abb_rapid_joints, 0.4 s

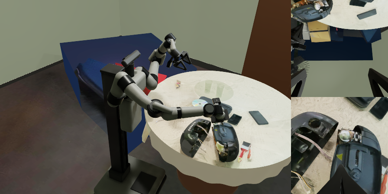R joints -67 10 -44 -57 5 -1 -84, 599 63 224, -16 55 -82, 87 46 15, 0. L joints 47 93 131 -120 33 -67 -99, 324 252 443, 79 1 -61, 0 100 1, 89. Torso joints 579. Base. Camera 746 -1244 1241, -36 74 -56, 90 44 0
T_ROB_R: MoveAbsJ [-66.7,10.2,-44.4,-57.3,4.8,-1.5,-83.9], vmax, fine, tool0;
T_ROB_R: g_MoveTo 0.0;
T_ROB_L: MoveAbsJ [46.9,92.9,130.8,-119.7,32.6,-66.6,-99.3], vmax, fine, tool0;
T_ROB_L: g_MoveTo 89.4;
Set_torso [579.4];
Set_base [0.0,0.0,0.0];

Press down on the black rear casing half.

T_ROB_L: g_MoveTo 89.3;
Set_base [19.7,-2.8,-0.2];
